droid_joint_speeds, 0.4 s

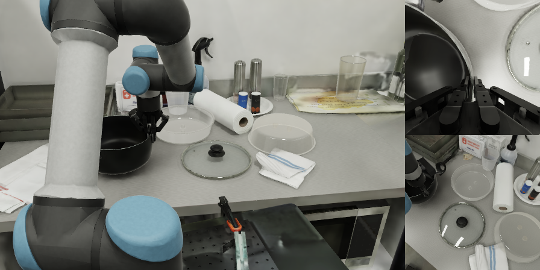R joints -188 -54 94 -130 -90 0, 662 48 112, 1 0 -100, -13 -99 0, 7. Camera -483 -68 734, 88 -4 -47, -5 -100 0

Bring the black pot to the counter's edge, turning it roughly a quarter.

[-0.07, 0.00, 0.00, 0.01, 0.01, -0.60, 1.00]
